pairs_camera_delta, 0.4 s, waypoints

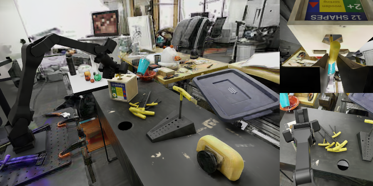R -130 -122 935, 35 37 86, -90 -13 42, 10. Camera 464, -8 -90 -43

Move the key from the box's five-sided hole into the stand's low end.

position x=-6 y=-98 z=-56 rotation rx=+2.0 ry=+1.4 rz=-1.3 grip=-10
